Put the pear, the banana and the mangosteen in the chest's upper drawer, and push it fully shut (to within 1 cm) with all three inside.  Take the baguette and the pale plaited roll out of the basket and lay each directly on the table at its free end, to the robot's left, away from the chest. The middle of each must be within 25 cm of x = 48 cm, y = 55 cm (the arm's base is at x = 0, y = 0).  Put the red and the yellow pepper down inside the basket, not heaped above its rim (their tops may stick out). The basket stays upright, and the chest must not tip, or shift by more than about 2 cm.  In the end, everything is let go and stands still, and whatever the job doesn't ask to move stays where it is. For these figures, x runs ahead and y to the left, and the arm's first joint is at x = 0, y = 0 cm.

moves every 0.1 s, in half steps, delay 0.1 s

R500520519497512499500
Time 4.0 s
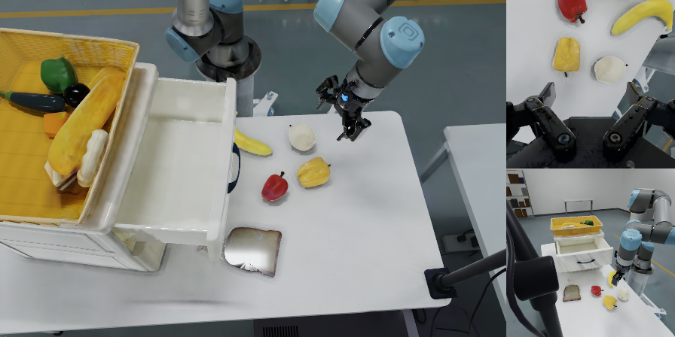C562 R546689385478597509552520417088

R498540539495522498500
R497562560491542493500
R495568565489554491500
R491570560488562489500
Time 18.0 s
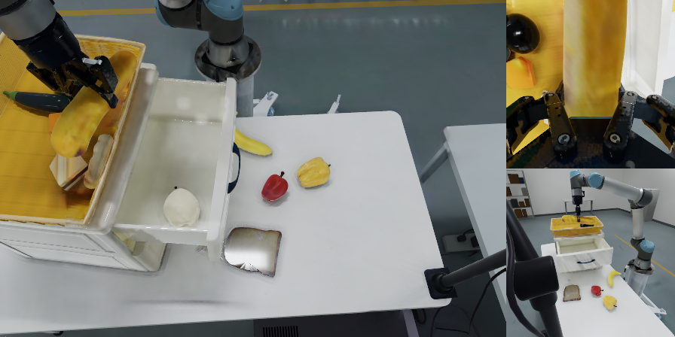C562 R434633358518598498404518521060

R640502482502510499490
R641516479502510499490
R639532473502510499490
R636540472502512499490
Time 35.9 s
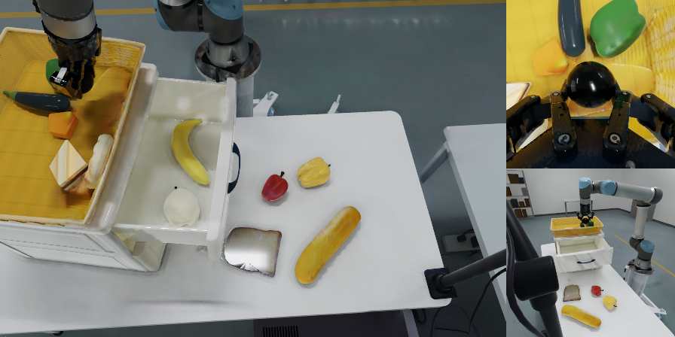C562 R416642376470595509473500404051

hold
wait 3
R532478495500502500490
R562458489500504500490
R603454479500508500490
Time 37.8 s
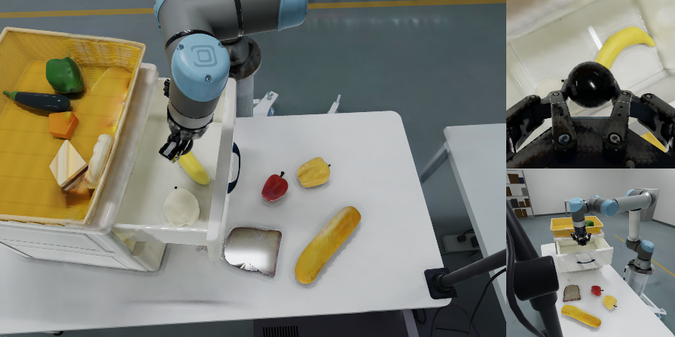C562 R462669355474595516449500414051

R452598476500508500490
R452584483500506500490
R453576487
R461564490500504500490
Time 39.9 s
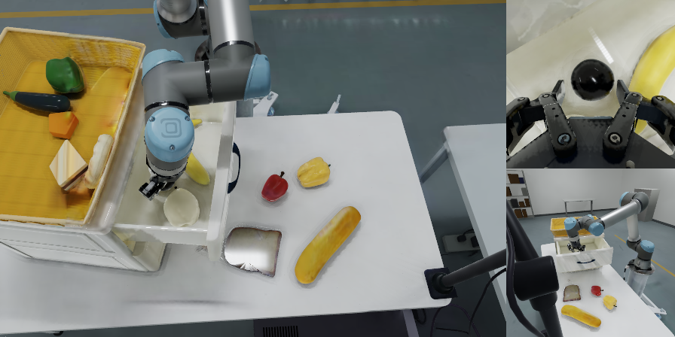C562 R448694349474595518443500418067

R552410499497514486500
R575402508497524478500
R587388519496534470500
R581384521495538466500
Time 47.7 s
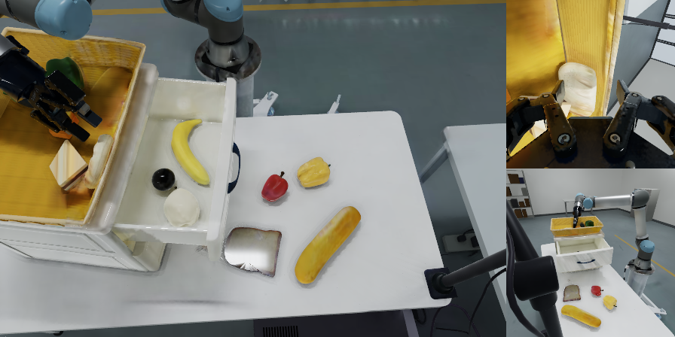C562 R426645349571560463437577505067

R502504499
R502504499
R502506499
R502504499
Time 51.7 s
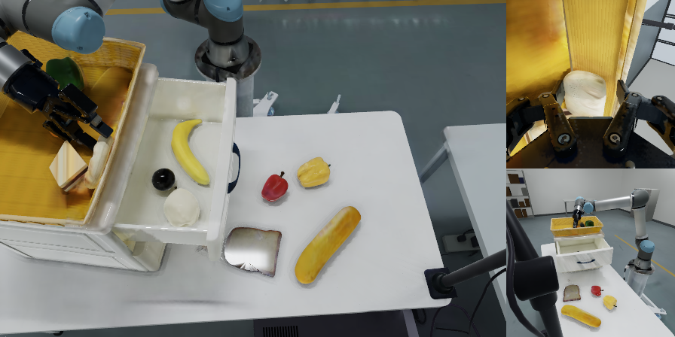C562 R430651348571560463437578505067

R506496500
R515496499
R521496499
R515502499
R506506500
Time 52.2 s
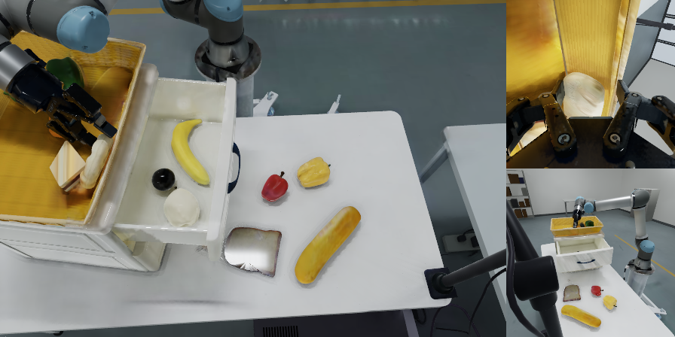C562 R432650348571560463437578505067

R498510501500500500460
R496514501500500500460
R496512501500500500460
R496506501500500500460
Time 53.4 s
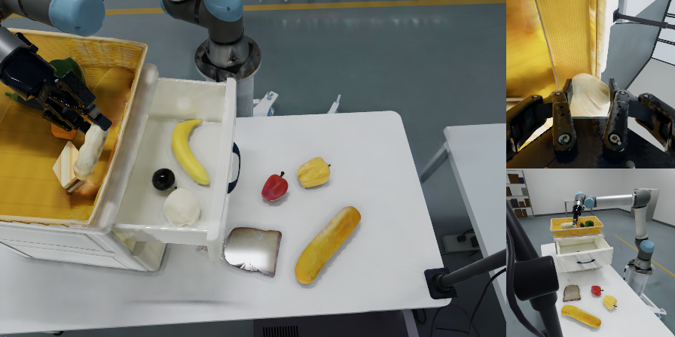C562 R432642348571561463436577505048

hold
hold
R508470499501502504490
R518440496502502506490
R546428493501504508490
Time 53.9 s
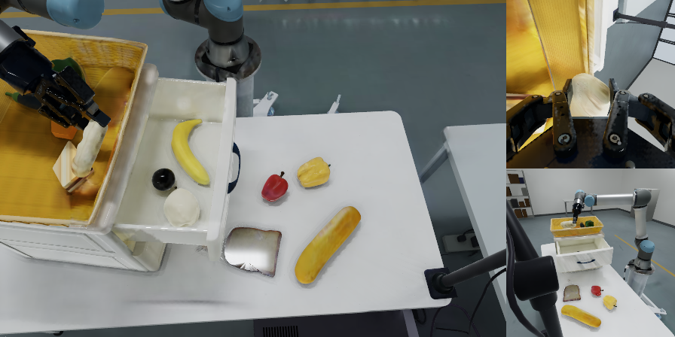C562 R433637347569562463435576506048

R564440490501504508490
R603468492503506509490
R624490491504506511490
R642520495505508513490
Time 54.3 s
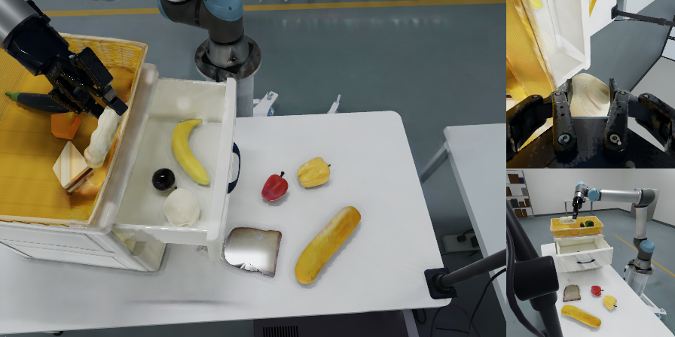C562 R447627346564566462431572509048

R639534499505508515490
R637554506506508517490
R632560509507508519490
R627572513507510519490
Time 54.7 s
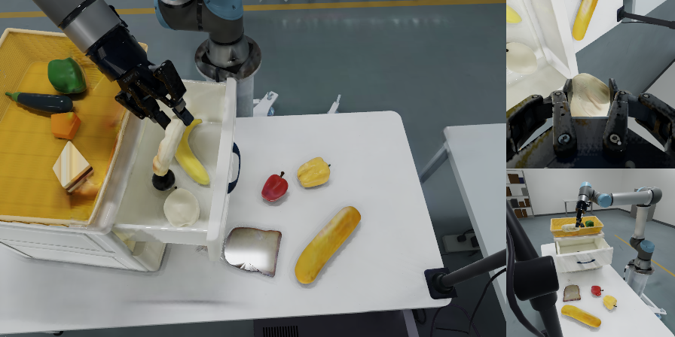C562 R473634346555574461425564514048

R623578513507512521490
R617588515505512521490
R615590515506512523490
R608596520508512523490
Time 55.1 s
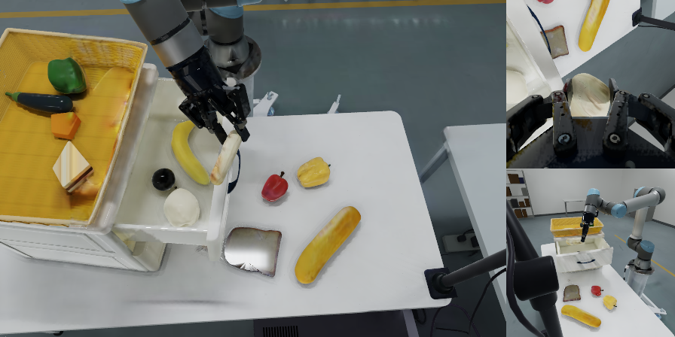C562 R495649348542582461418553523047

R606600519508514525490
R599606519508514523490
R597612517506512523490
R591618517507510521490
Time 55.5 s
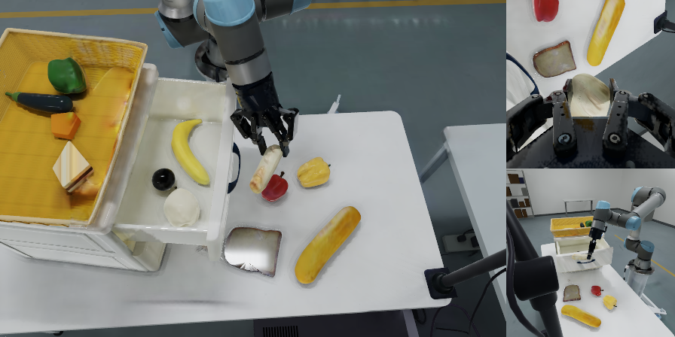C562 R514668351526589462414539532047

R587620519507510521490
R579626515507512519490
R574628513507510519490
R562632508506510517490
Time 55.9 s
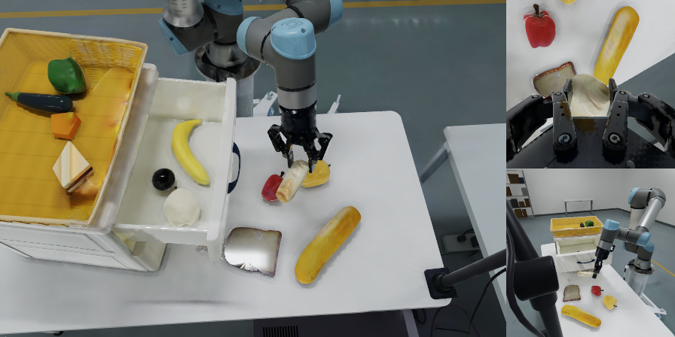C562 R530690354512593465412526539047

R555630506505508515490
R542626500505508513490
R534618495504506511490
R522606490503504509490
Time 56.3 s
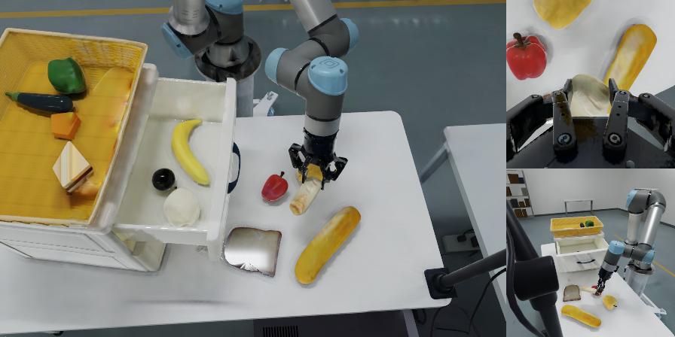C562 R539713355501595468412516544047

R517596488503504508490
R507580485503504508490
R504572482502504506490
R500556483
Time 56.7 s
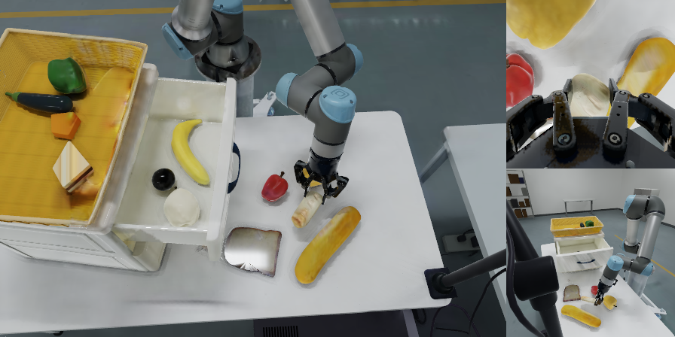C562 R542730353495595469412511547047

R497550486
R496534489
R497528491
R498514494501500502522
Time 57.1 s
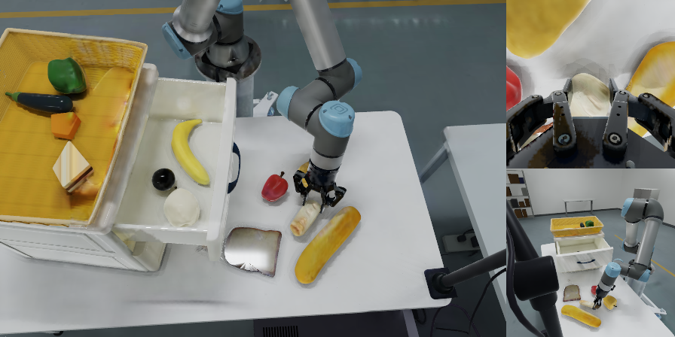C562 R542738351495595469413510547047

R499506498501500502522
R499500498501500502522
R500502500500500500516
hold
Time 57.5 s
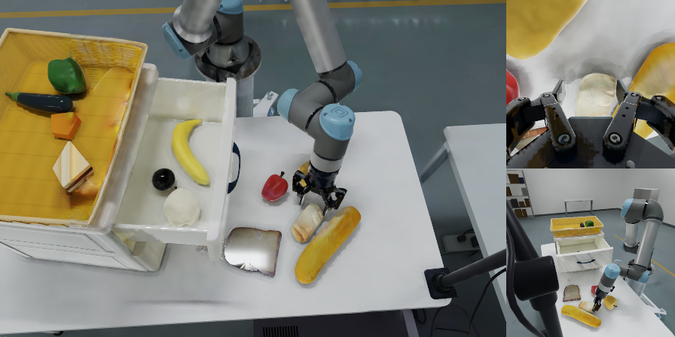C562 R542739350494595470413509548068

hold
hold
hold
R500480506
R501458515
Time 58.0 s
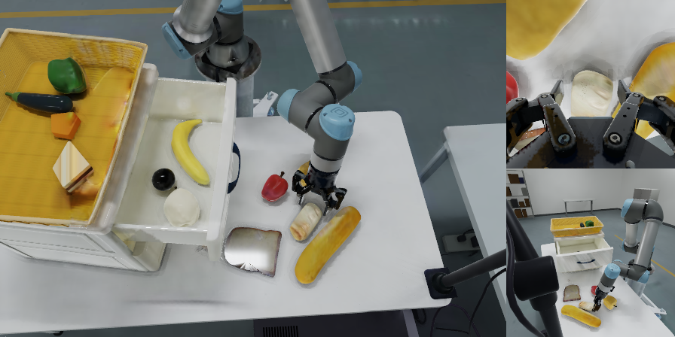C562 R542739350494595470413509548070

R486442528504502501518
R468444536510504503518
R434448548519510506518
R413450553527514510505
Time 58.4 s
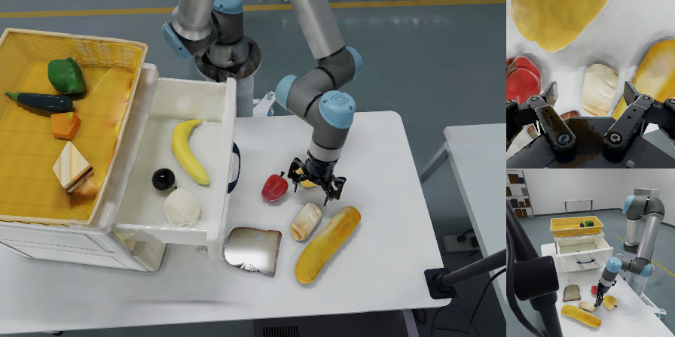C562 R539731354493596473413507549083

R407464549526514508500
R418476537522512507500
R451490519510506503500
R481494507
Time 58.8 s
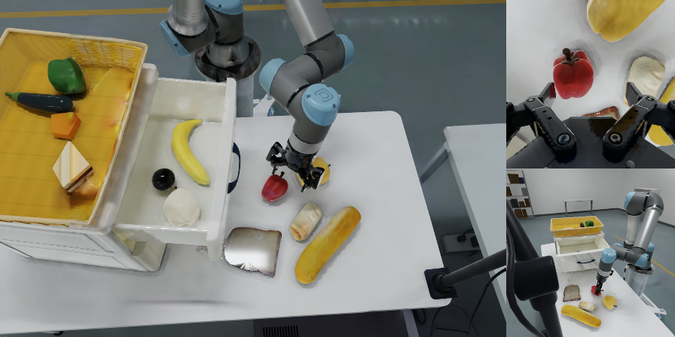C562 R522725364485598490418493556088

hold
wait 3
R484510503503502501500
R466522505505502502500
R465542504505502502500
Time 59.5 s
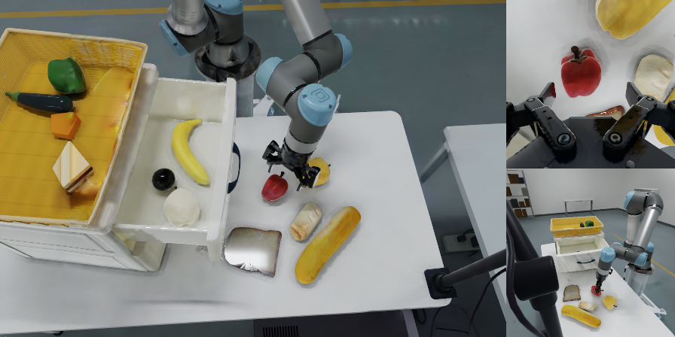C562 R520725364485598491418492557088

R478554499
R489558498
R489552498
R491544499
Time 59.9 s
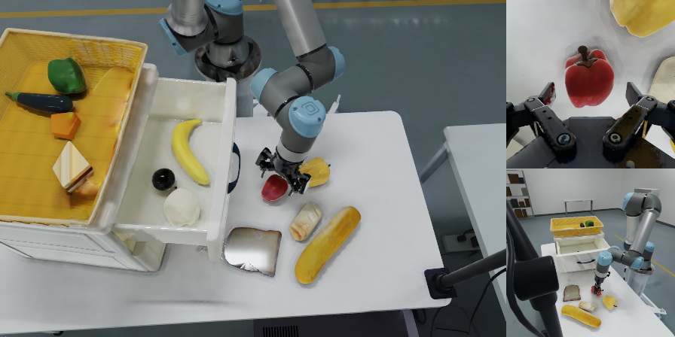C562 R516734364484598492418491557088

R493538498
R494528500
R494522500
R496512501500500500460
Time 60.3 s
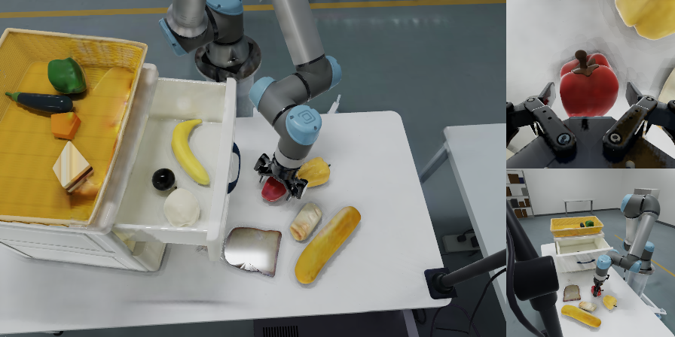C562 R515740364484598492418491557088

R496508501500500500460
R498504501502502499460
R498504501502502499460
R498504501502502499460
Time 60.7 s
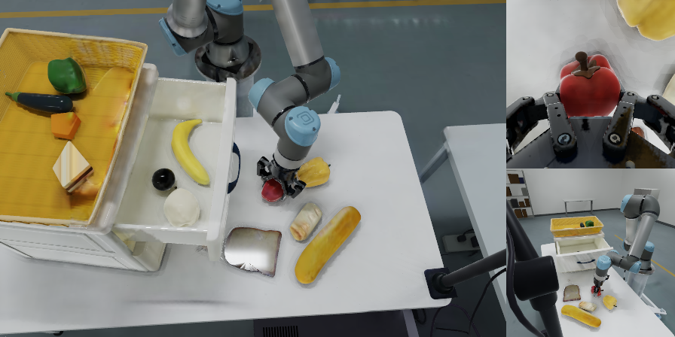C562 R515741363484598493418491557061

R499504503501500502460
R499504503501500502460
R497506503
R497492503
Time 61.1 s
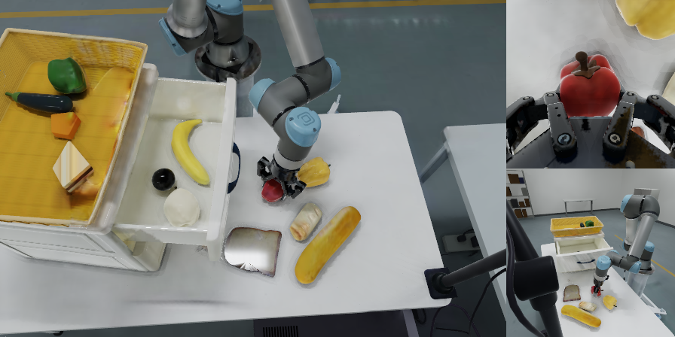C562 R515741363484598493419491557060

R497478503
R499452503
R499434498
R499422498
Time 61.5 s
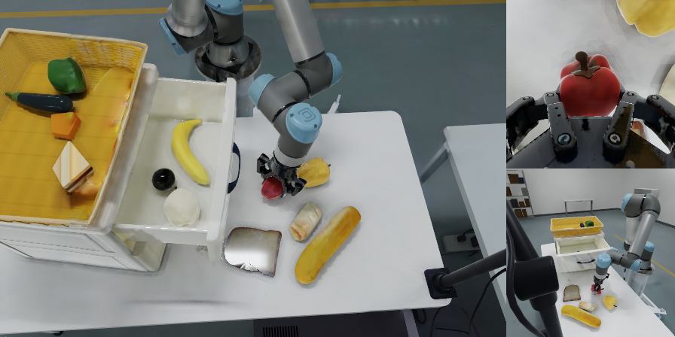C562 R515735364483598493419490557060

R500420500
R500448500
R500478500
hold
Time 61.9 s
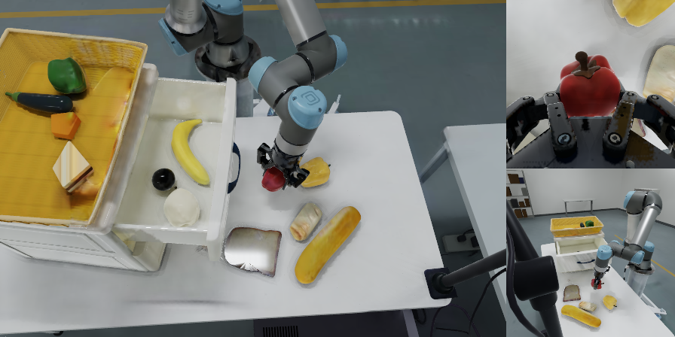C562 R515723364484598493419490557060

hold
R500462500
R499422498
R499374496
R496362495
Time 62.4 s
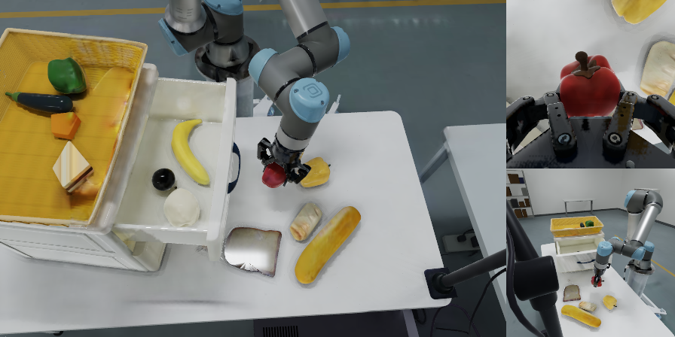C562 R515715364483598493419490557060

R492352494
R487354494
R477354493
R468354494
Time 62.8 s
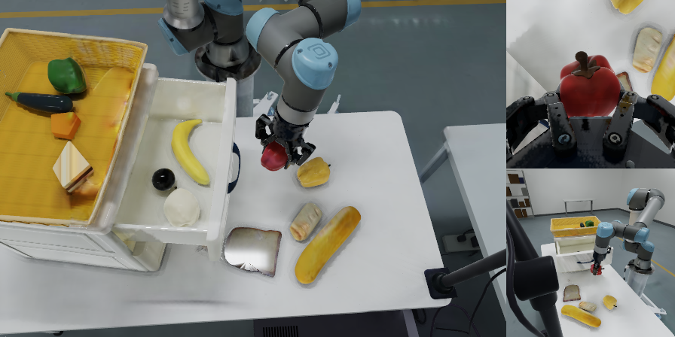C562 R513689362483598493419490557060

R453360493
R442364492
R423376491
R410382491
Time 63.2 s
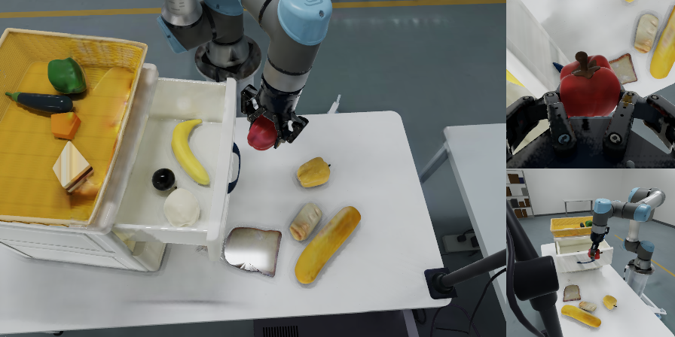C562 R506666361483598493419490557060

R394398492
R385406493
R373424495
R369432494
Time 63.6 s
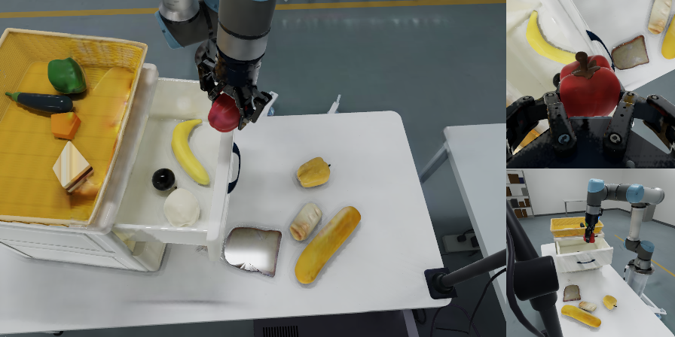C562 R488647360484598493419490557060

R363446496
R361454495
R357468496
R355474497
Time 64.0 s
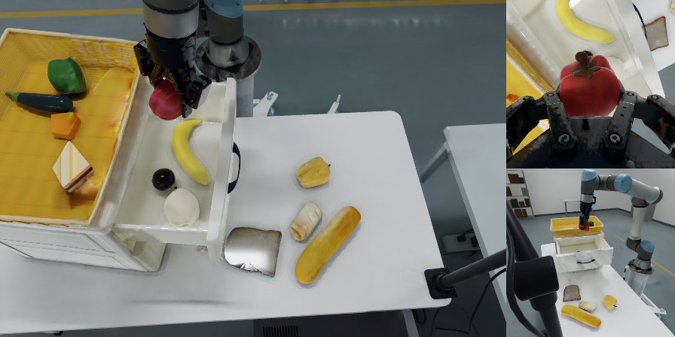C562 R461635358484598493419491557060

R353484498
R353490498
R353500498
R355504497
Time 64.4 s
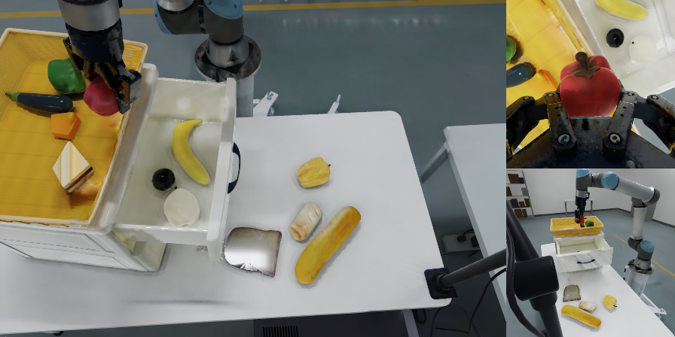C562 R434632358484598493419490557060

R360516498
R364522498
R377532498
R387536497
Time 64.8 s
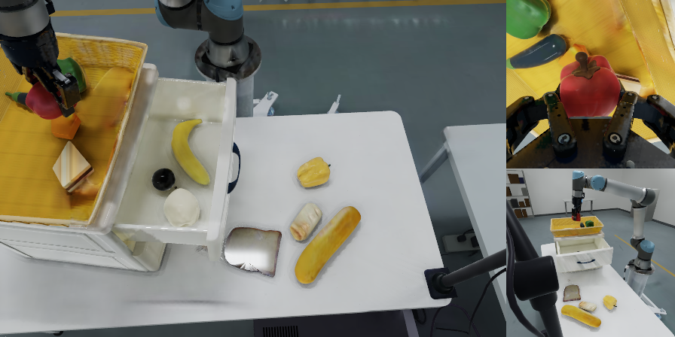C562 R408635358484598493419490557060

R406544497
R419550498
R444556498
R461560497
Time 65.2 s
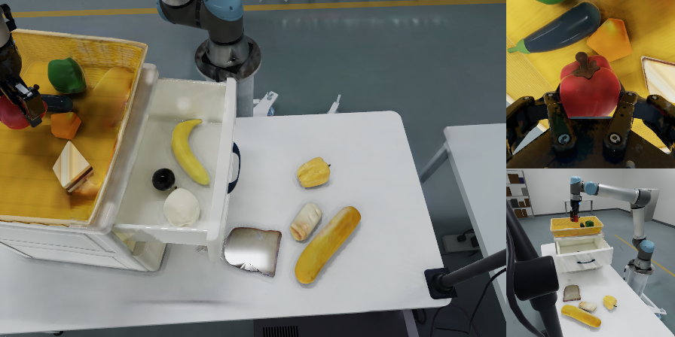C562 R392643357484598493419491557060

R480554496
R486548496
R493536498
R496528499
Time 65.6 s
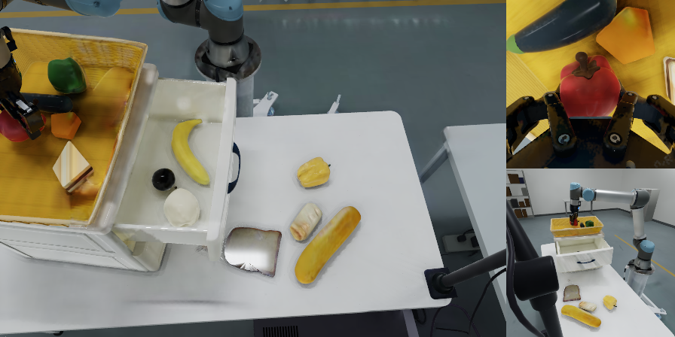C562 R388652356484598493419491557060

R498514501500500500522
R498506501500500500522
R498500501500500500522
R498500501500500500515
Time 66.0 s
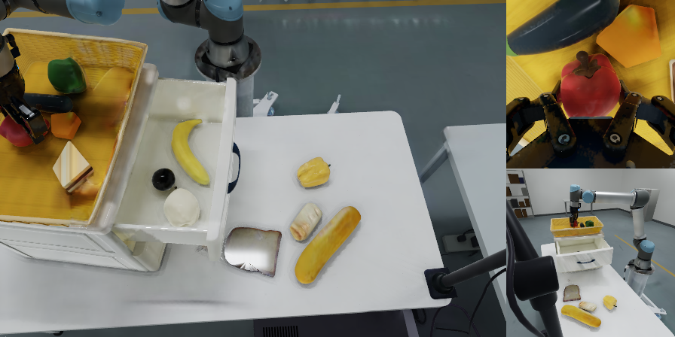C562 R387655356484598493419491557067

hold
hold
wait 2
R505470502
R510440505
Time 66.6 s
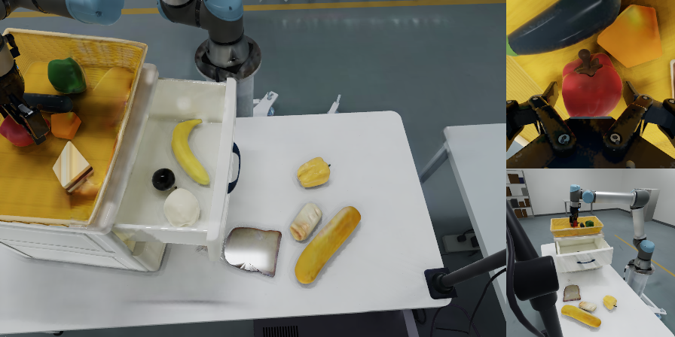C562 R387655356484598493419491557082

R529418509499500498506
R546418510499502498506
R586426515501502497506
R617434519501504497500
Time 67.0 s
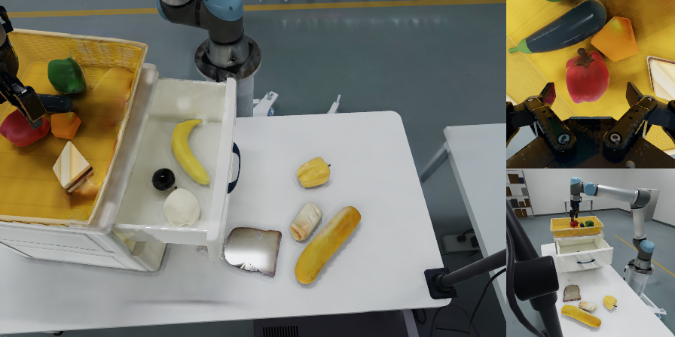C562 R393642358485599493419491558088

R641454523
R646470524499504498500
R650490524501504497500
R650500524501506497500
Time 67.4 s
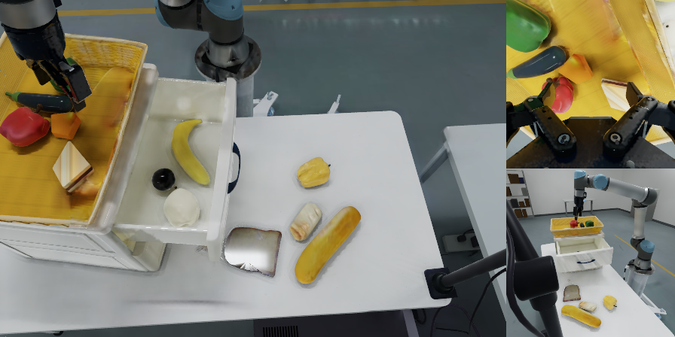C562 R418634361486599494420492560088

R651516522501506497500
R649522521501506496500
R646532519501506496500
R644538520501506496500
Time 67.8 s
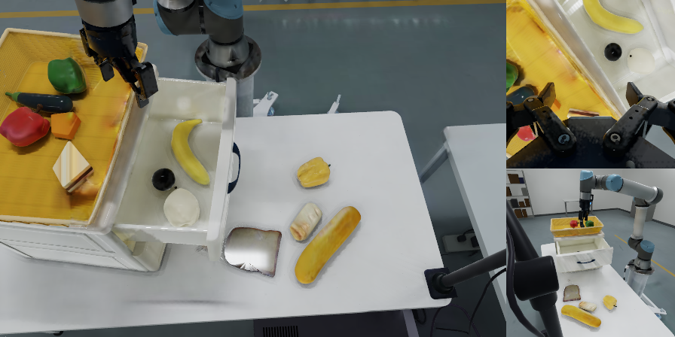C562 R445637365488599495422493563088

R644548520501508496500
R642554519502508495500
R637562518502508495500
R635566517501506496500
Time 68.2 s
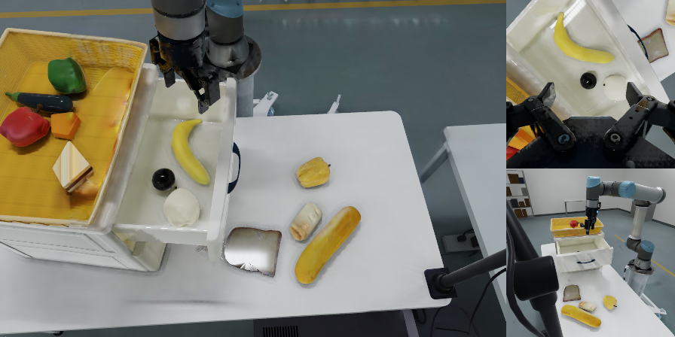C562 R471646369491600497425495566088

R633572518501506496500
R630576516501508496500
R626584516502508495500
R622590515502508495500
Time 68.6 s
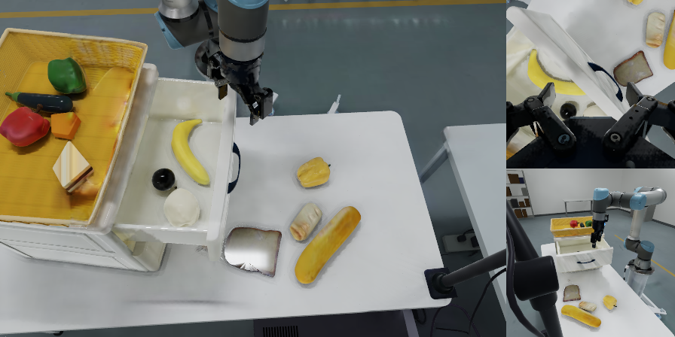C562 R495659371493600498428497569088

R617596515502506495500
R615598513501506497500
R610604513501506497500
R606610512501506497500
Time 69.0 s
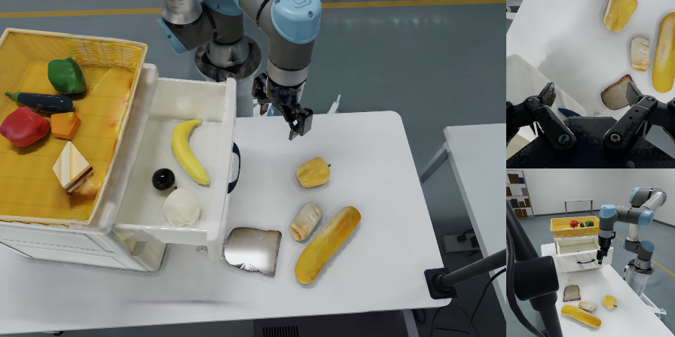C562 R517676374496600499431498572088

R595618512501506497500
R591622511501504497500
R573614509
R560604509501502497500
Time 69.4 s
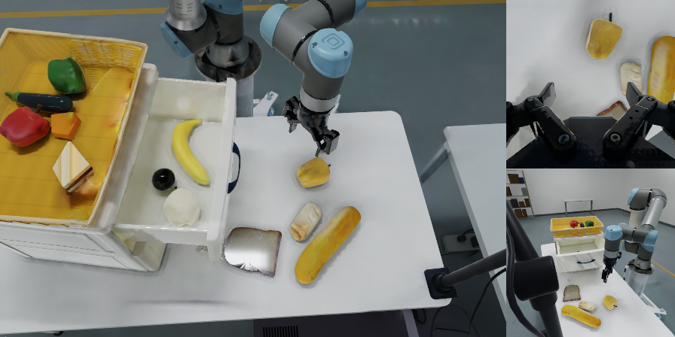C562 R534698375498600500433499575088

R532562506
R514526504
hold
hold
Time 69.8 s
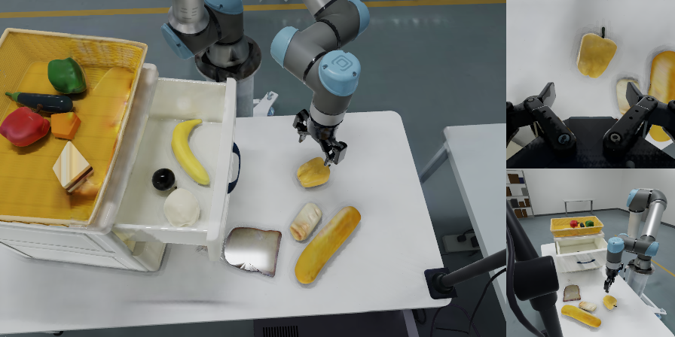C562 R540708376499600500434499575088

R503510501500474500500
R506518500500448500500
R506524500500428500500
R506522500500428500500
R504522501500428500500
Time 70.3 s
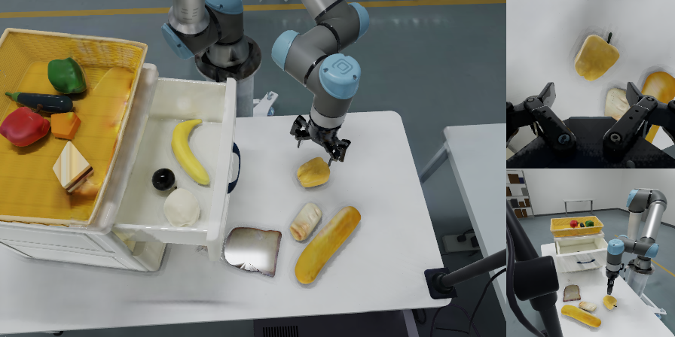C562 R541711376499600500414499551088

R504520501500428500500
R504518501501428502500
R504516501501428502500
R504516501500428500500
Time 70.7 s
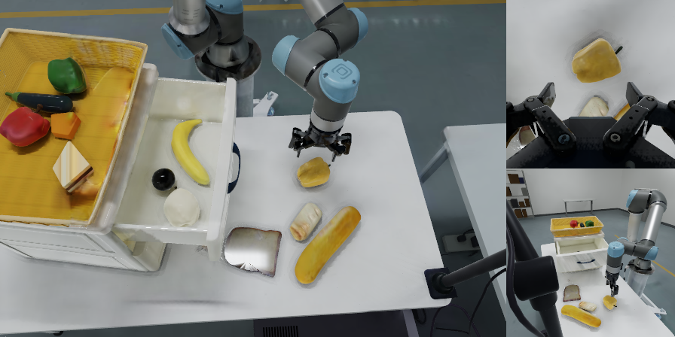C562 R541714376499600499400499507088

R504514501500428500500
R503514501500428500500
R503514501501428502500
R503514501500428500500
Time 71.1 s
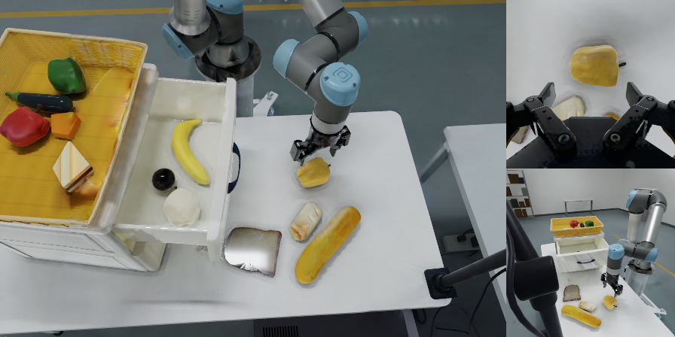C562 R542716376499600499408499462088

R503514501500428500500
R503514501502428499500
R503514503503430501500
R503516503500428500500
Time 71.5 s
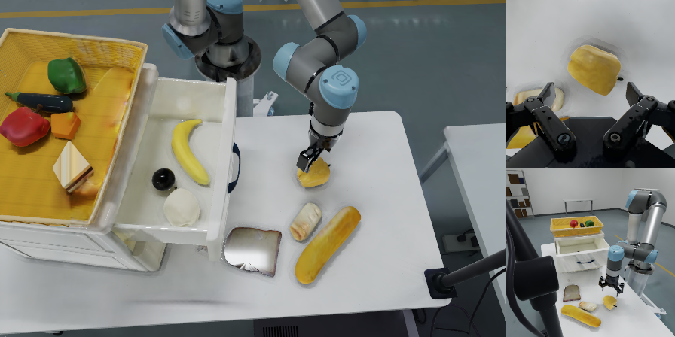C562 R542718376500600499430499429088

R503514501500428500500
R503518503500428500500
R503516503501430502500
R502520506500428500500
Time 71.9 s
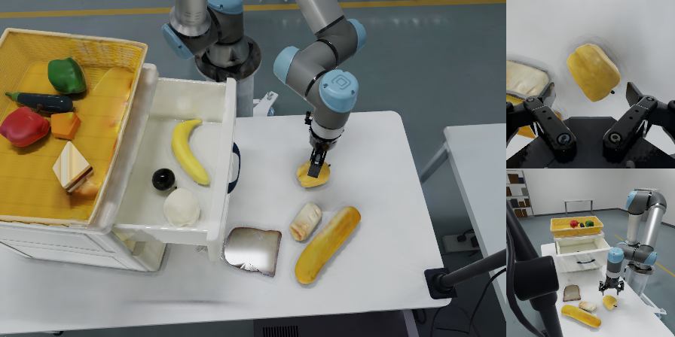C562 R543722376500600499474499403088

R501520504500428500500
R500524506500428500500
R499526504500428500500
R499540504500452500500
